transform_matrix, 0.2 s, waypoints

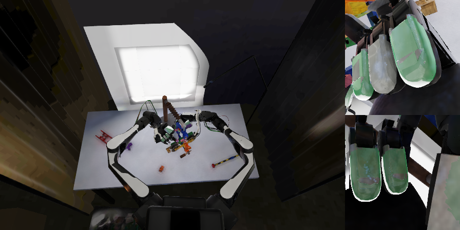R 463 28 183, -44 88 15, -76 -46 46, 18, tips 45 98 72, 49 54 77, 24 79 11, 36 79 -5, 51 78 -21. L 388 36 183, -18 -97 -15, 0 15 -99, 16, tips 21 -97 66, 22 -53 68, 16 -78 7, 32 -76 -5, 50 -74 -17. Camera -192 45 1306, 56 2 -83, 3 -100 0
right matrix: -0.475 -0.762 -0.440 0.463 -0.085 -0.458 0.885 0.028 -0.876 0.458 0.153 0.183; gripper: 0.018; thumb: 0.045 0.098 0.072; index: 0.049 0.054 0.077; middle: 0.024 0.079 0.011; ring: 0.036 0.079 -0.005; little: 0.051 0.078 -0.021
left matrix: -0.984 -0.003 -0.180 0.388 0.177 0.148 -0.973 0.036 0.029 -0.989 -0.145 0.183; gripper: 0.016; thumb: 0.021 -0.097 0.066; index: 0.022 -0.053 0.068; middle: 0.016 -0.078 0.007; ring: 0.032 -0.076 -0.005; little: 0.050 -0.074 -0.017

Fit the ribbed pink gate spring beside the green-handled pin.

right matrix: -0.474 -0.763 -0.438 0.463 -0.085 -0.456 0.886 0.028 -0.876 0.457 0.152 0.183; gripper: 0.000
left matrix: -0.984 -0.008 -0.180 0.391 0.177 0.150 -0.973 0.037 0.035 -0.989 -0.146 0.184; gripper: 0.000; index: 0.022 -0.053 0.069
